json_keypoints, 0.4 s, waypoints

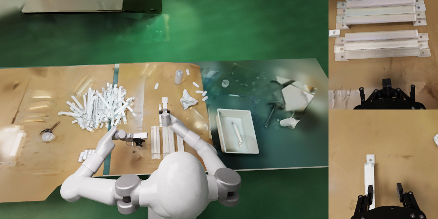R 565 30 85, 62 0 -79, 1 -100 0, 46. L 314 213 90, 0 -53 -85, -100 0 0, 0. Camera 69 56 1231, 41 -2 -91, -6 -100 0
{"right": {"points": [491.0, 30.0, 179.1, 564.7, 63.2, 84.7, 565.1, -2.3, 84.6]}, "left": {"points": [314.3, 276.6, 191.1, 304.4, 212.8, 89.5, 324.4, 212.7, 89.6]}}

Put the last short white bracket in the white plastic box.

{"right": {"points": [483.4, 67.8, 166.0, 558.3, 99.9, 71.9, 557.3, 33.5, 71.8]}, "left": {"points": [314.3, 276.8, 191.0, 304.4, 213.0, 89.4, 324.4, 213.0, 89.4]}}
